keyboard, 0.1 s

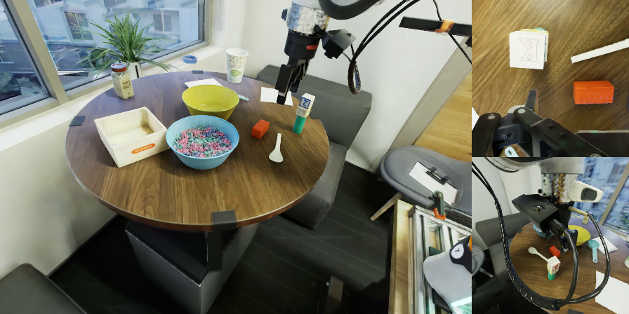R 167 278 576, 0 100 1, -54 1 -84, 88. Camera 394, 6 66 75, 100 -10 0

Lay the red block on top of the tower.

> a6 f11 s2 x1
